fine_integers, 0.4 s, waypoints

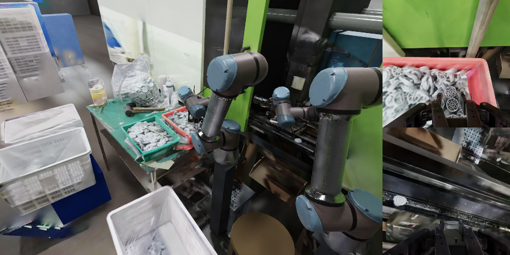R 363 243 133, 51 20 -84, -36 93 1, 29. L 53 585 91, 50 8 -86, 4 -100 -7, 38. Camera -730 -274 823, 52 65 -56, 78 -63 0
36274,24291,13296,-4691,25284,1491,2894,5329,58461,9136,-29599,-244,-7875,3767

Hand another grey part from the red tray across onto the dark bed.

36753,29032,11450,-4689,25292,1470,1775,6958,58656,5666,-29593,-2347,-8080,3717
